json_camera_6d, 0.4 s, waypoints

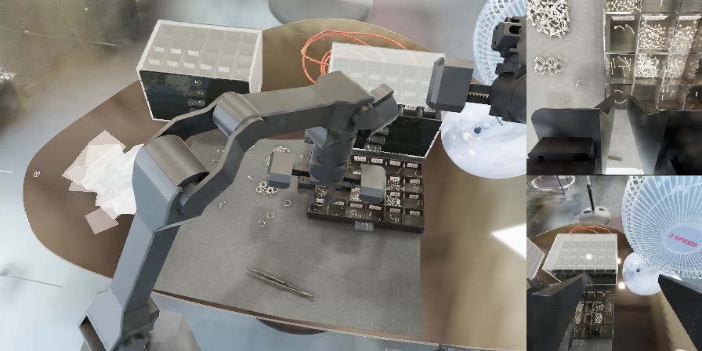R 305 -117 594, 13 -27 95, 99 14 -9, 85. L 99 43 771, -3 58 82, 99 15 -8, 12. Camera 702, 0 -56 -83
{"right": {"position": [0.305, -0.117, 0.594], "rotation": [0.109, -0.952, -0.285, 0.985, 0.141, -0.094], "gripper": 0.085}, "left": {"position": [0.099, 0.043, 0.771], "rotation": [0.168, -0.803, 0.571, 0.985, 0.152, -0.076], "gripper": 0.012}}

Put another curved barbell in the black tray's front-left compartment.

{"right": {"position": [0.305, -0.117, 0.594], "rotation": [0.109, -0.952, -0.285, 0.985, 0.141, -0.094], "gripper": 0.085}, "left": {"position": [0.099, 0.049, 0.780], "rotation": [0.166, -0.805, 0.570, 0.986, 0.151, -0.074], "gripper": 0.008}}
